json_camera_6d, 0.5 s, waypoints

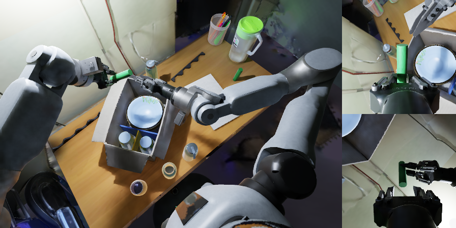R -126 -141 678, -82 -44 36, -48 19 -86, 49. L -225 -149 729, 25 -13 96, 23 97 7, 25. Camera 963, 0 -39 -92
{"right": {"position": [-0.126, -0.141, 0.678], "rotation": [-0.308, 0.878, 0.366, -0.480, 0.189, -0.857], "gripper": 0.049}, "left": {"position": [-0.225, -0.149, 0.729], "rotation": [0.939, -0.208, -0.275, 0.234, 0.970, 0.068], "gripper": 0.025}}

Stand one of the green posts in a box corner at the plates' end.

{"right": {"position": [-0.129, -0.143, 0.678], "rotation": [-0.309, 0.877, 0.367, -0.482, 0.188, -0.856], "gripper": 0.048}, "left": {"position": [-0.217, -0.152, 0.726], "rotation": [0.933, -0.226, -0.279, 0.256, 0.964, 0.074], "gripper": 0.000}}
